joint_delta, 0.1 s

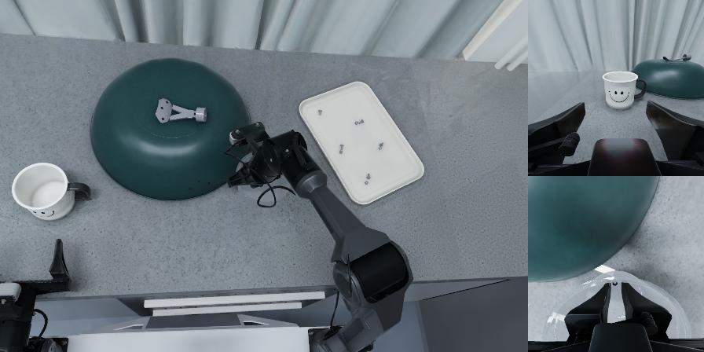R joints 24 103 -80 0 59 1, 360 -129 15, 19 8 -98, 40 -92 0, 16. L joints 2 -2 3 -4 10 4, 184 300 69, 99 3 -12, 3 -100 -2, 100. Camera -4 4 847, 40 -17 -90, -4 -99 16

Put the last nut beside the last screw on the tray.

R500500500499500500495
